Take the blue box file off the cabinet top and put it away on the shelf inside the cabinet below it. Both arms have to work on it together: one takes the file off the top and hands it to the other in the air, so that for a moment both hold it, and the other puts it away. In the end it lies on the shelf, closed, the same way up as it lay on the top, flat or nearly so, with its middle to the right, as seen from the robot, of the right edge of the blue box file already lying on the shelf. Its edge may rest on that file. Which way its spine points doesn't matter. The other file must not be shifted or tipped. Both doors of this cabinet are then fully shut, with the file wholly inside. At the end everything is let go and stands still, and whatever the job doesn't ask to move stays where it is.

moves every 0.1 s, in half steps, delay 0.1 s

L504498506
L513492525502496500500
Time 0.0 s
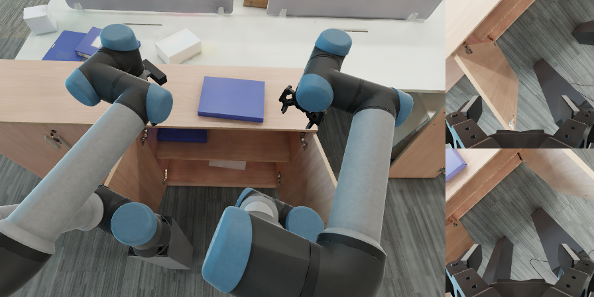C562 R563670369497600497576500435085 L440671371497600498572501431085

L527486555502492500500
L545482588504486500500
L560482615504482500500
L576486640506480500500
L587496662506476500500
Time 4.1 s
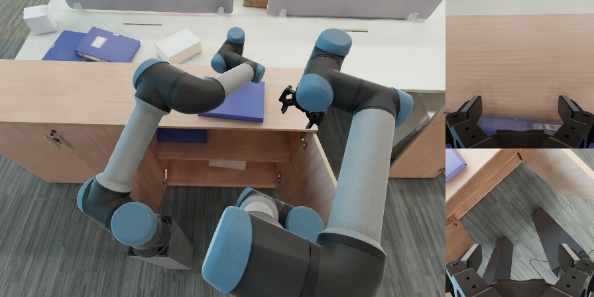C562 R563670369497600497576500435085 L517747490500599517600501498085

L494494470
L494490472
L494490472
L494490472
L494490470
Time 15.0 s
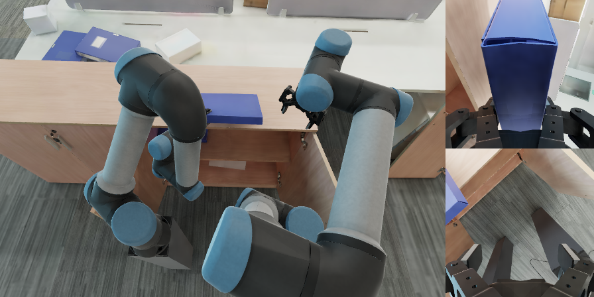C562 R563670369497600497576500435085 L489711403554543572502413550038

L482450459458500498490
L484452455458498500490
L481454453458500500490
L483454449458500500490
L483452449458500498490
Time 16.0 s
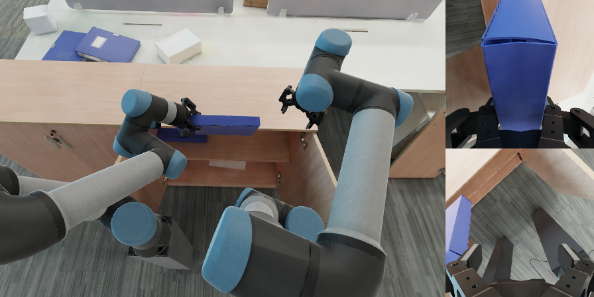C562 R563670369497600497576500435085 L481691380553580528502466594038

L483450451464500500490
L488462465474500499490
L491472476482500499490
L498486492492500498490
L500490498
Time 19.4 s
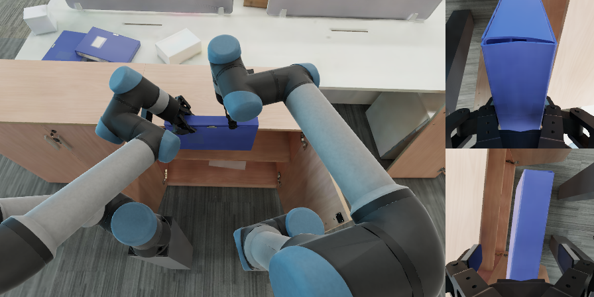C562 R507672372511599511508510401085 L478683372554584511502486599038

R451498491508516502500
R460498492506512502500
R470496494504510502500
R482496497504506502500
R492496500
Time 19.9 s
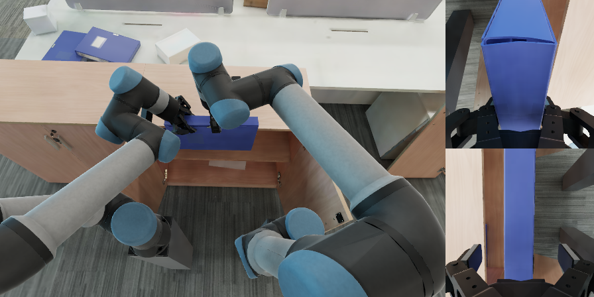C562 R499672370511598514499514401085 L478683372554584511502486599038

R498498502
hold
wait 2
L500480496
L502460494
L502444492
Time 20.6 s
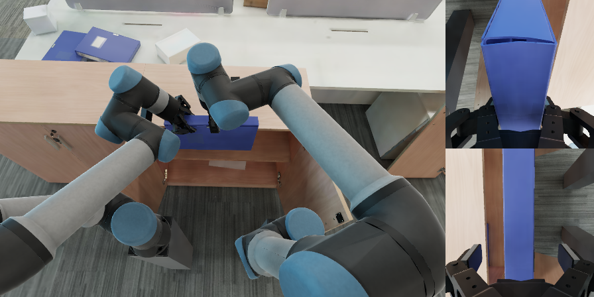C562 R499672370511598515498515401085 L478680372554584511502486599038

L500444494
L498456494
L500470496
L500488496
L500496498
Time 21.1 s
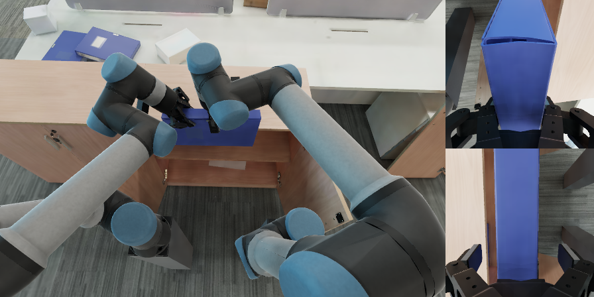C562 R499672370511598515498515401085 L478671371554584511502486599038

hold
hold
hold
R500498500500500500460
R500498500500500500460
R500498500500500500460
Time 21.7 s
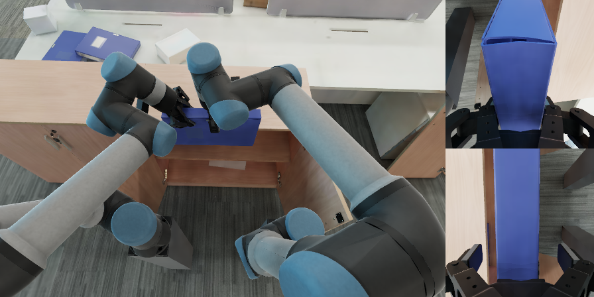C562 R499672370510598515498515401068 L478671371554584511502485599038

R500498500500500500460
R500498500500500500460
R500498500500500500460
R500498500500500500463
R500498500500500500463
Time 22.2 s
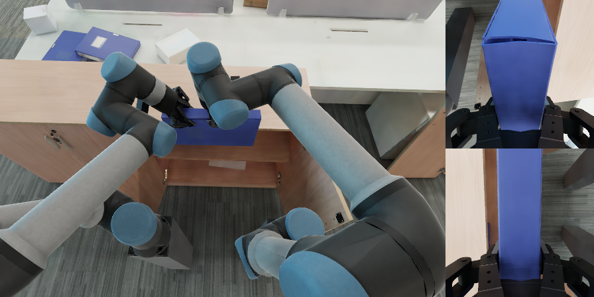C562 R499671370510598515498515401037 L478671371554584511502486599038

R500498500500500500463
hold
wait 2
L500500500500500502540
L498500500500500502540
L498498500500500500540
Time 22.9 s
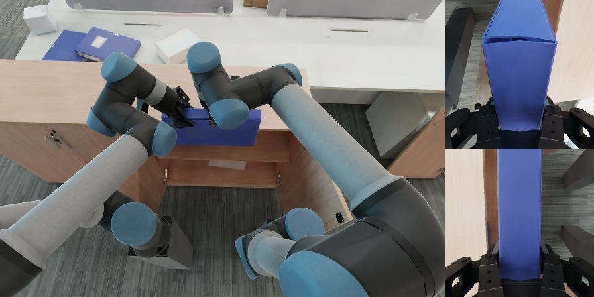C562 R499671370511598515498515401037 L478671371553584511502486599046

L498498500500500500539
L500498500500500500528
L500498500500500500516
L484472497
L470448494
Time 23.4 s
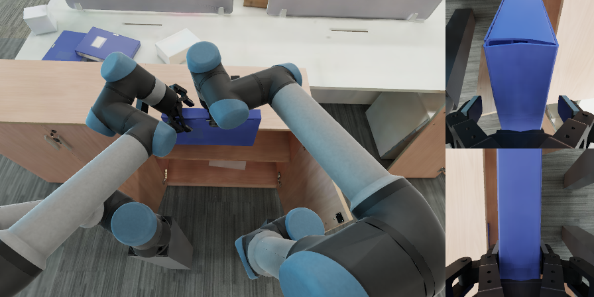C562 R499671370510598515498515401037 L477670371553584511502486599085

L453424491
L451420491
L460434492
L474454495
L490480497
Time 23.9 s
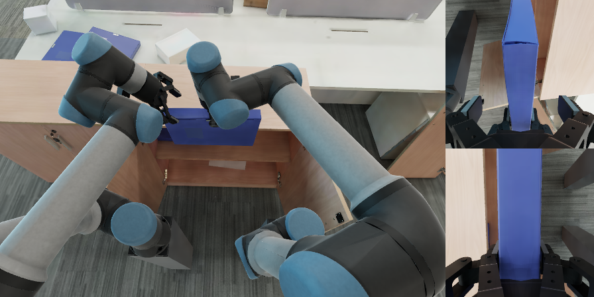C562 R499671370510598515498515401037 L468656369553584511502486599085

L496490498
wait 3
R498504502
R496514508
R495530520
R494550530
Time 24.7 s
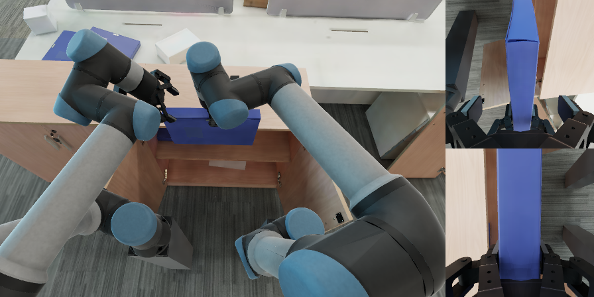C562 R498673372510598515498516401037 L468655368553584511502486599085

R492566540502500500490
R492582544
R495596548504500500490
R499610550
R501620548504500500490
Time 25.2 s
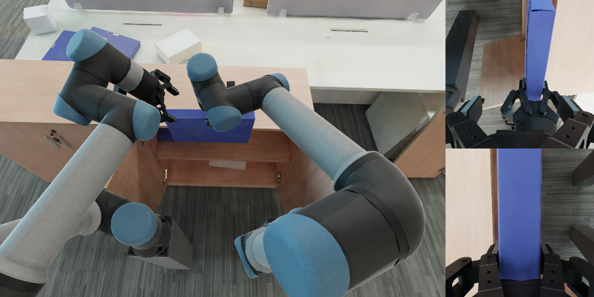C562 R496690383510598519498519402037 L468655368553584511502486599085

R504628546504500500490
R508634538
R514640531504500500490
R519642521504500500490
R525642511506500500490
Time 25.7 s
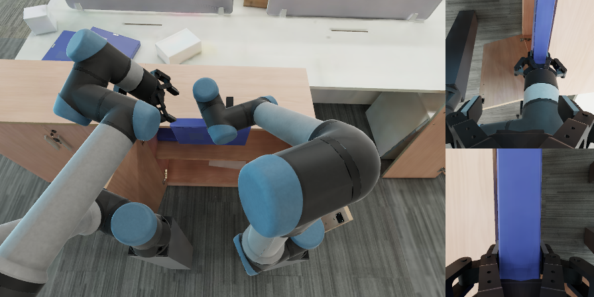C562 R497720392509597523498523403037 L468655368553584511502486599085

R530638500504500498490
R533632488506500498490
R537624478506500498490
R540616468
R542606462504502500490
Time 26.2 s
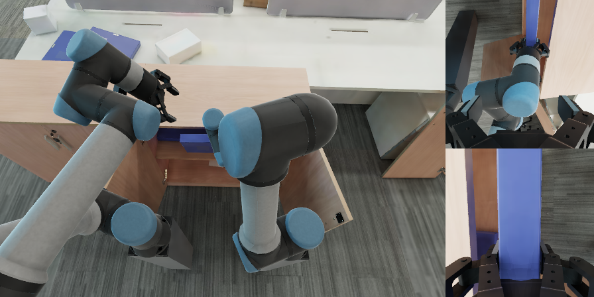C562 R504748390510595529499529404037 L468655368553584511502486599085

R542594454504502500490
R541582450506500500490
R541570446504500498490
R539558446504500498490
R537548446504500498490
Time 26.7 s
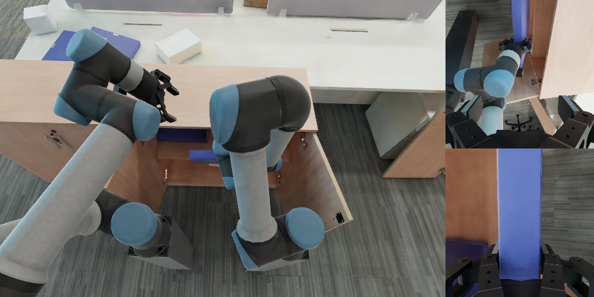C562 R512765380510594534498534406037 L468655368553584511502486599085

R533538448
R531530450502500498490
R528522456502502498490
R524516461
R518510467
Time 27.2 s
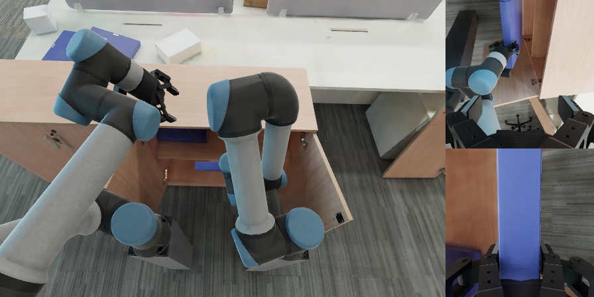C562 R518771371511592537498537407037 L468655368553584511502486599085

R515508473500500500490
R511506483
R507506490
R504504492
R502504492
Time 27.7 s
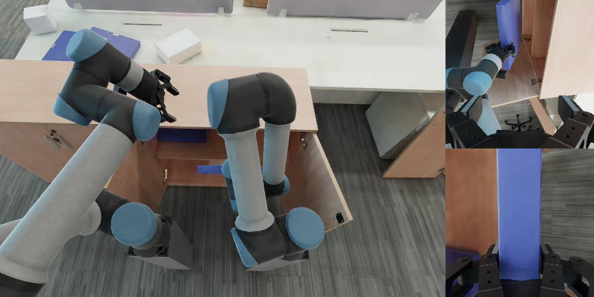C562 R520772368511592538498538408037 L468655368553584511502486599085

R502502494
R502502494
R502502496
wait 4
R498504508502500500490
R496514536508500502490
R494528574516500505490
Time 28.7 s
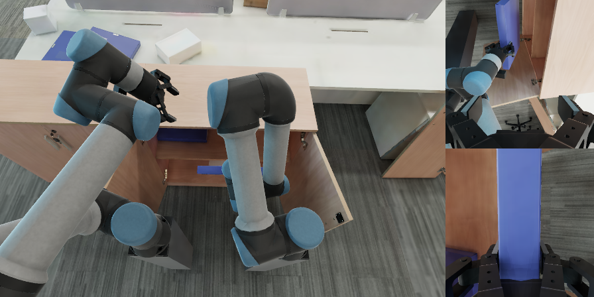C562 R520773369511592538498539408037 L468655368553584511502486599085

R496544612523502509490
R502560638530502508490
R510574652536502508490
R522584651542502508490
R536592640546502507490
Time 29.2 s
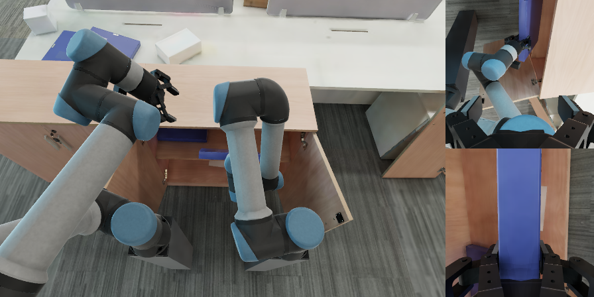C562 R521787399506580560494560420037 L468655368553584511502486599085

R549598620550502503490
R559600591550502499490
R565598561550502497490
R566592526550502495490
R562584497548504491490
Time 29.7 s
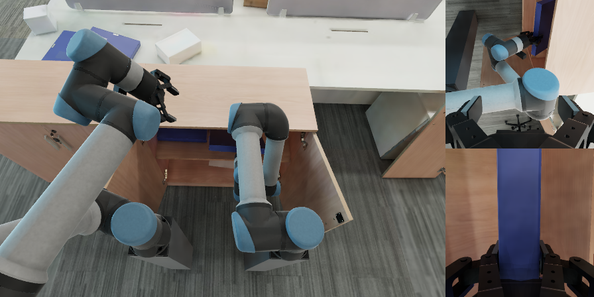C562 R534809419506550586493586450037 L468655368553584511502486599085

R555572471543504490490
R546560457538504490490
R535546452532502492490
R526534457524502493490
R514520471514502495490
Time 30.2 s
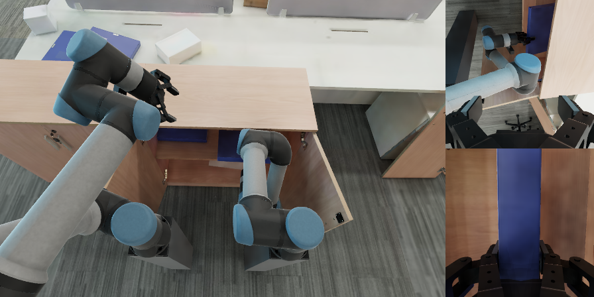C562 R544822410511523597499597477037 L468655368553584511502486599085

R505508488506502498490
hold
hold
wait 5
R502512504504500500490
R506522508508500500490
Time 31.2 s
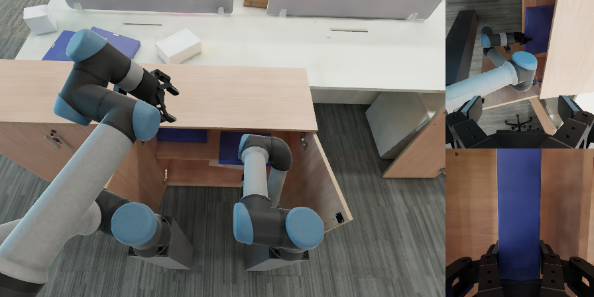C562 R545823409512520597499598480037 L468655368553584511502486599085

R507528512510500499490
R507524512510500499490
R507526512510500499490
R509528512510500499490
R509530512510500499490
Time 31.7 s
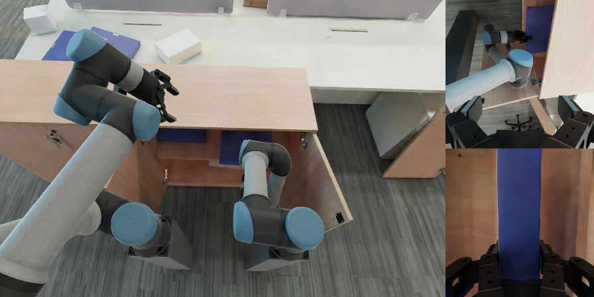C562 R546829411512512599500599488037 L468655368553584511502486599085

R507526512510500499490
R507528512508500502490
R507528512508500502490
R507530512508500500490
R507528512508500500490
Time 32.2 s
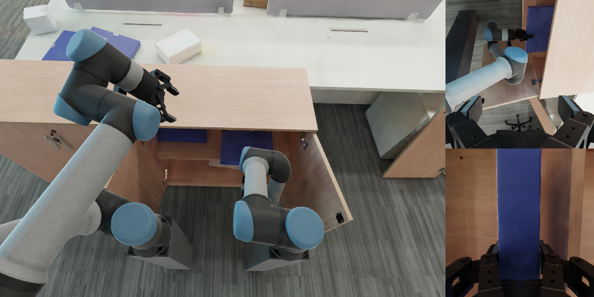C562 R548835414512504599500600496037 L468655368553584511502486599085

R505530510506500500490
R504532508
R504532506504500500490
R504530504
R502530504
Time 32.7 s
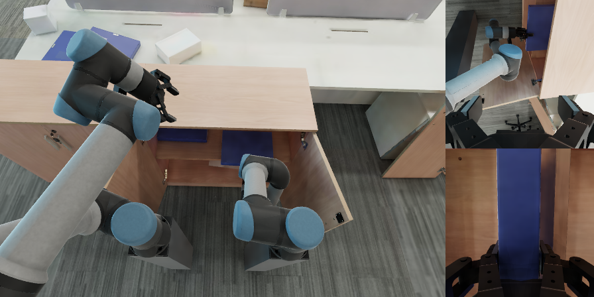C562 R549842416512500599500600500037 L468655368553584511502486599085

R500532502
R500522502
R500512500500500500532
R502502502500500500532
R502502502500500500532
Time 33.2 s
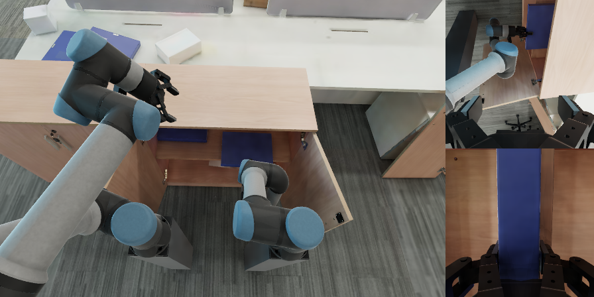C562 R549846416512500599500600500044 L468655368553584511502486599085

R500502502498500500525
R500502502498500500512
hold
R499500490
R497500476
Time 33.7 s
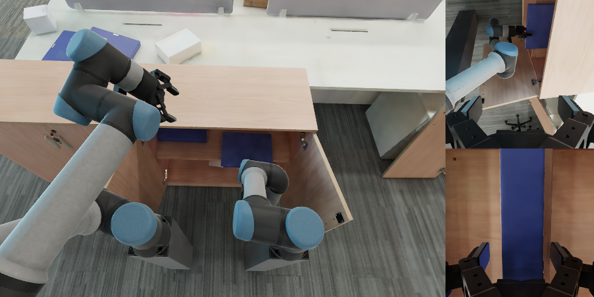C562 R549846416512500599500600500069 L468655368553584511502486599085

R496500466496500500500
R496500472
R496500472
R496500472496500500500
R496500466
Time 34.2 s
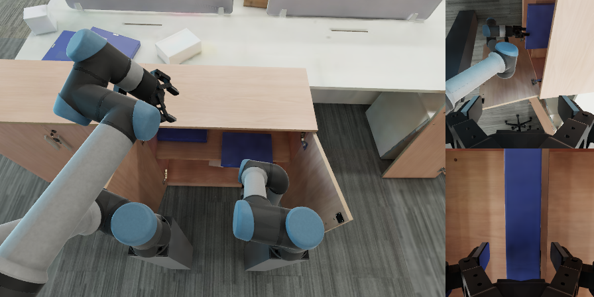C562 R548846409512502599500600498069 L468655368553584511502486599085

R496500472
R497500474498500500500
R496502472496500500500
R499502478496500500460
R499500490498500498460
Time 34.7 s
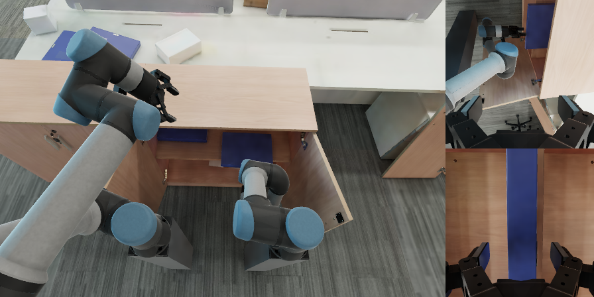C562 R547846403512505599499600495068 L468655368553584511502486599085

R500500498498500498460
R500500498498500500460
R500500500498500500464
R500498500500500500472
R501498514500500500483
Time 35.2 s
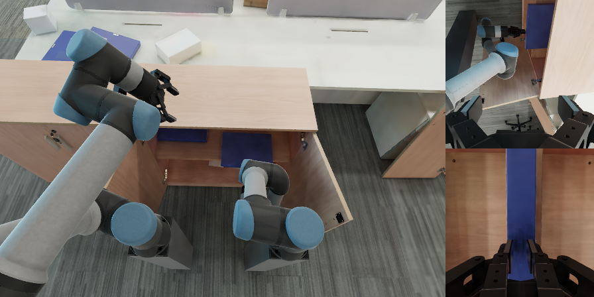C562 R547846403512505599500600495002 L468655368553584511502486599085

R501498524498500500500
R500500534
R500500532496500500500
R500500534
R502498534
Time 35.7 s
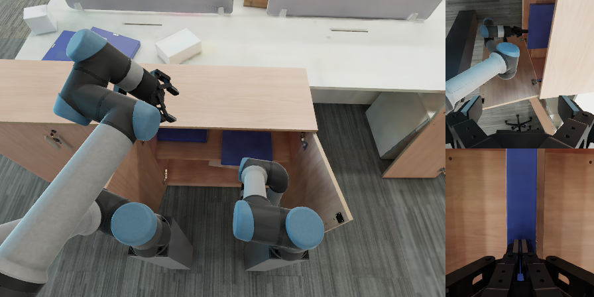C562 R547846409512508599500600492001 L468655368553584511502486599085

R500498536498500500499
R500498534
R500498534496500500499
R500498534
R500498536496500500499
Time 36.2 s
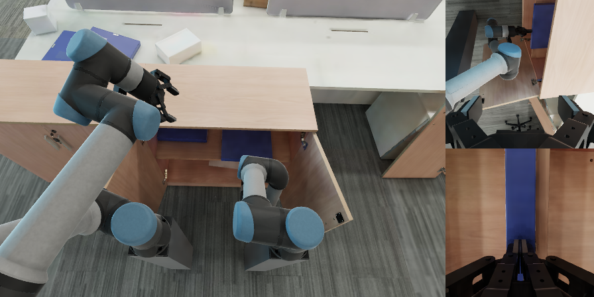C562 R547846416512510599500600490001 L468655368553584511502486599085

R500498534
R500498534496500500499
R500498534
R499498526
R501498516
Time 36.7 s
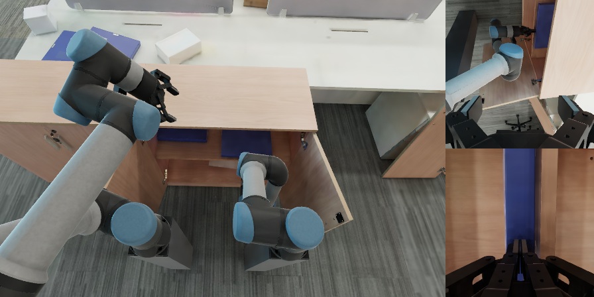C562 R547846423512512599499599488001 L468655368553584511502486599085

R500498508
R493480482492500500499
R484462457486500499499
R476436429476498499499
R476426421470498500499
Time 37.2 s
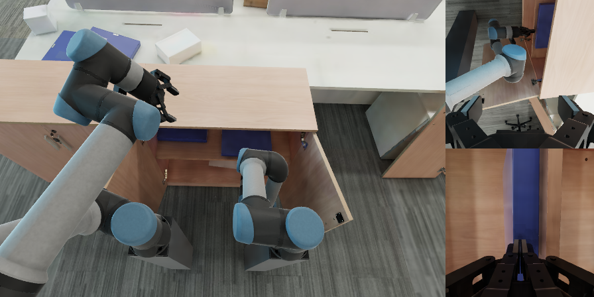C562 R545841417512520597500598480001 L468655368553584511502486599085

R486416431462496504499
R495414448460496504499
R506412464458494504499
R508414468458494504499
R516416471458494504499
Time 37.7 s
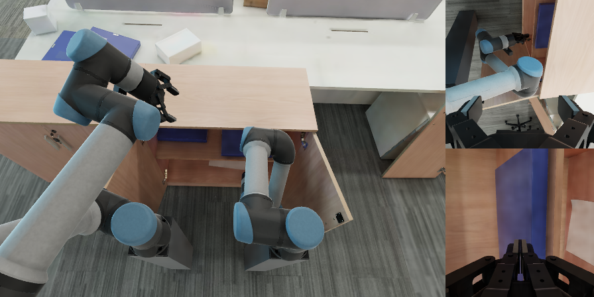C562 R544822404508550586498587450001 L468655368553584511502486599085

R518414469458494504499
R534408470458494504499
R544402468458496504499
R562402471462496504499
R571404472466496502499
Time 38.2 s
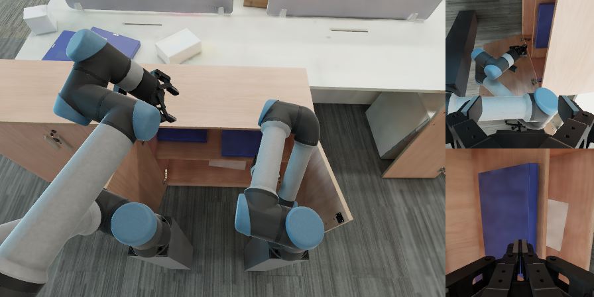C562 R552801396502576565498565424001 L468655368553584511502486599085

R583410477472498502499
R587414479474500501499
R593418481478500501499
R595420483480500501499
R597420483480500501499
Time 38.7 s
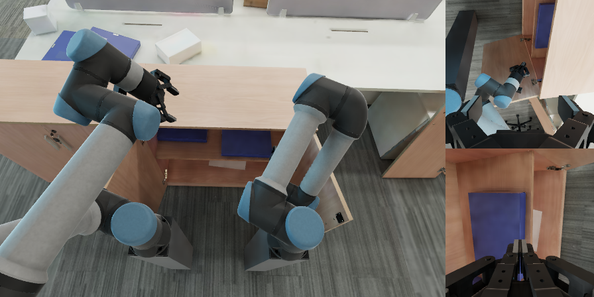C562 R572781392501588548498548412001 L468655368553584511502486599085

R595420483480500501499
R595420481480500499499
R595420481482500499499
R597420483484500499499
R599422485486500501499
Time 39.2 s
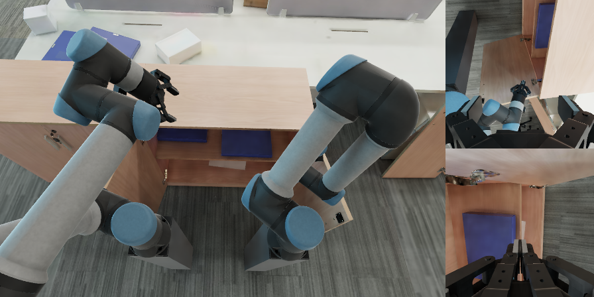C562 R594763387500594534498534406001 L468655368553584511502486599085

R602424488490500499499
R604424490492500498499
R604426494498500498499
R606428496504500500499
R600436499508500500499
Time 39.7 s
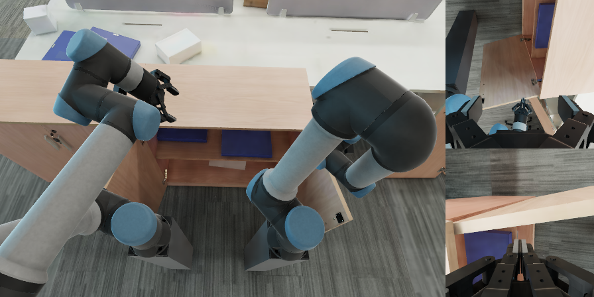C562 R617747385500596530498530405001 L468655368553584511502486599085

R596440499508500500499
R568456500506500500499
R548468499
R520486501
R512492501
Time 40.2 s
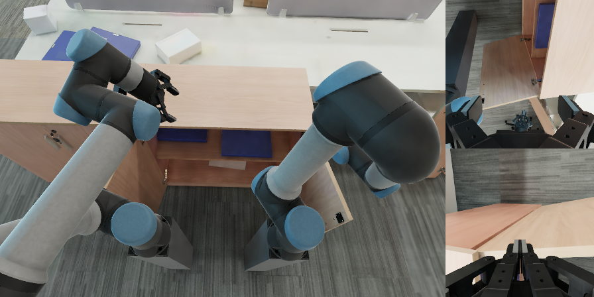C562 R631738385500594533498533406001 L468655368553584511502486599085

hold
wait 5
L498504508502498502500
L489520527504498504500
L477544553506496506500
L458570578511496509500
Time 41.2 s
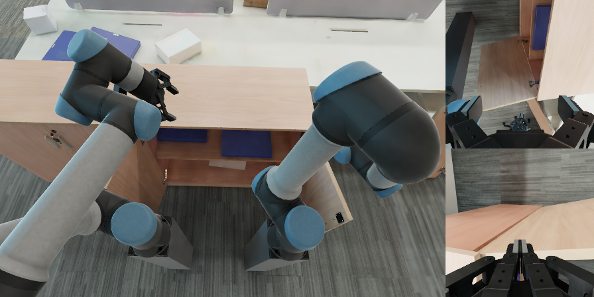C562 R632737385500594534498534406001 L466658373552584514501483599085

L439592597513494513500
L418614607515494517500
L394632608513492519500
L373648597513492523500
L352658580511492525500
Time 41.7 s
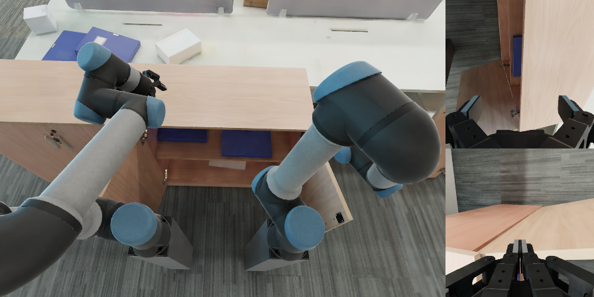C562 R632737385500594534498534406001 L446683396539588526499472596085

L339666559512492527500
L330666533510492528500
L330662507508492528500
L335654483503492526500
L348642462501494524500
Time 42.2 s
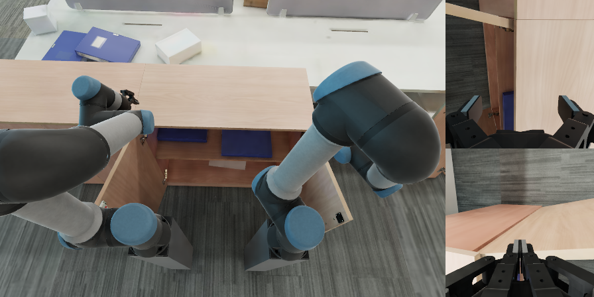C562 R632737385500594534498534406001 L408720403517592535499464593085

L365626447499494522500
L385608440497496520500
L409586443497496516500
L433562454497498512500
L462538468498498508500
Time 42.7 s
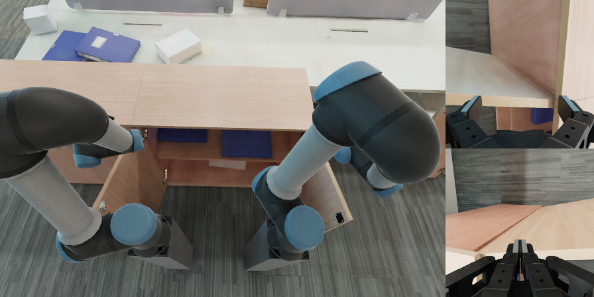C562 R632737385500594534498534406001 L383743392502594535501465594085

L483518485
L498506494
hold
hold
hold
R500512500 L502510500500500500460
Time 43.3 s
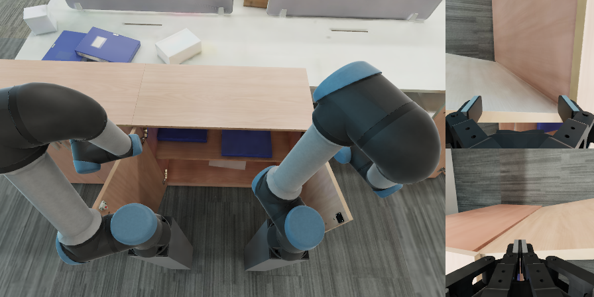C562 R632737385500594534498534406001 L381745390500594534502466594085

R498524500 L502518500500500500460
R498534498 L502524498500500500460
R496536498 L502524498498500498460
R494538498 L502524498498500498460
R492538498 L502524500500500500460
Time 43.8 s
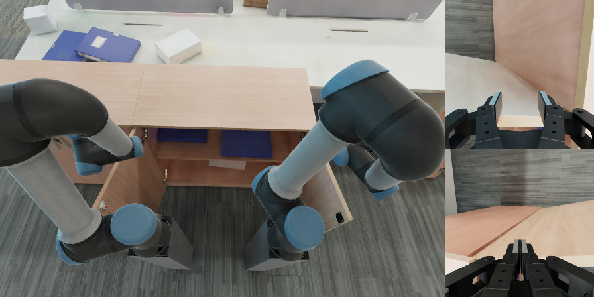C562 R632743385501594534498534406001 L381749390501594534501466594028

R492538496 L502522500500500500472
R492538496 L504522500500500500487
R492538496 L504522500
R490538497 L506522500
R490538497 L506522500
